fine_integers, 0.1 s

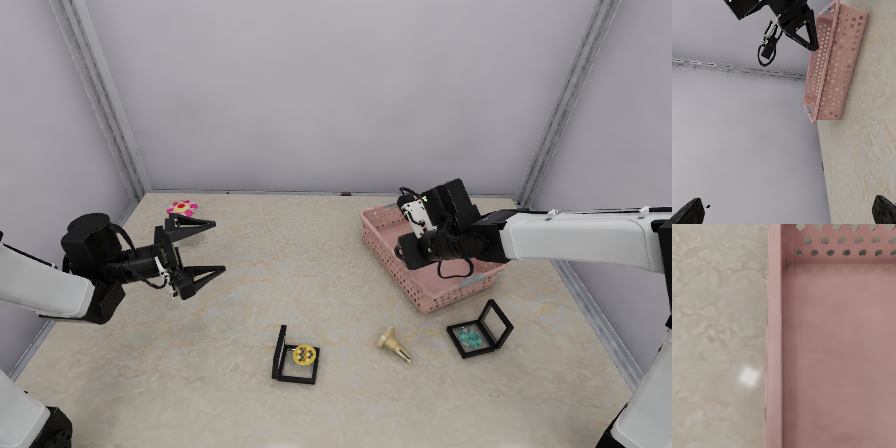R 393 -146 119, 63 31 -71, 43 -90 -1, 40. L 322 226 183, 36 -93 -2, -14 -3 -99, 96. Camera -170 11 650, 77 -1 -64, 0 -100 2
39336,-14572,11893,-26809,-6087,-11086,4011,32211,22550,18284,-5402,20657,-20841,9600

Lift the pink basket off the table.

39336,-14572,11894,-26809,-6087,-11086,3987,32422,22307,17246,-3558,21777,-20128,9600
